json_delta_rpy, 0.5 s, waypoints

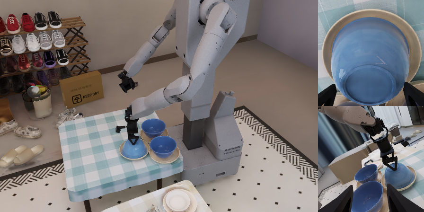R 430 -193 276, 8 100 3, 89 -6 -45, 44. L 503 135 110, 2 1 -100, -19 -98 -2, 87. Base. Camera 825 1534 1343, -28 -78 -56, -94 34 0

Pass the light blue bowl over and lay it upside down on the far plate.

{"right": {"position": {"x": 0.2, "y": 0.2, "z": 0.1}, "grip": 0.50}, "left": {"position": {"x": -2.3, "y": -1.8, "z": -0.5}, "rotation": {"roll": -0.1, "pitch": 0.1, "yaw": -0.1}, "grip": 0.98}}
